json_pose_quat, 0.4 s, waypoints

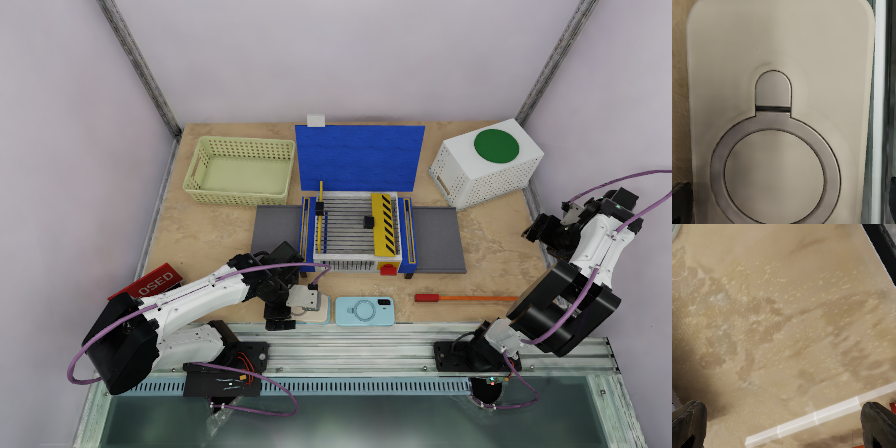R 242 -459 141, 37 10 -92, -48 -83 -28, 70. L 111 144 39, -2 -28 -96, -100 2 2, 88. Camera -166 25 949, 50 1 -87, 0 -100 -1
{"right": {"position": [0.242, -0.459, 0.141], "rotation": [0.100, -0.943, 0.271, -0.166], "gripper": 0.070}, "left": {"position": [0.111, 0.144, 0.039], "rotation": [0.107, 0.694, -0.706, 0.091], "gripper": 0.088}}

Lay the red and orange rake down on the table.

{"right": {"position": [0.296, -0.455, 0.171], "rotation": [0.142, -0.908, 0.359, -0.163]}, "left": {"position": [0.119, 0.139, 0.030], "rotation": [0.104, 0.692, -0.707, 0.105]}}
